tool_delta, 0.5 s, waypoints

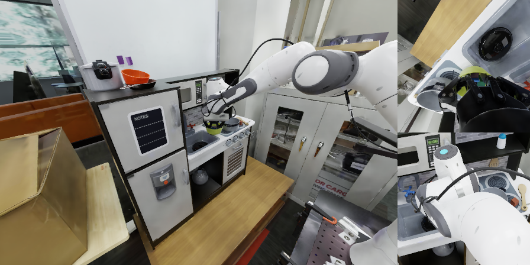R 78 448 840, 1 98 20, -100 -1 9, 38. Camera 479, -3 48 88, 100 5 0

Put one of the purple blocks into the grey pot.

R495500501501495500499
